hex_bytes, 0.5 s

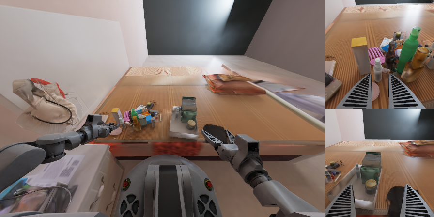R 285 427 290, 0 37 93, 100 -1 0, 119. L -336 519 410, 16 62 77, 98 -1 -19, 39. Base. Camera 643, 0 66 75, 100 0 0

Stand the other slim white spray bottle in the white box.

8008008008008008000287C07C88208187F97FCA9D800800800
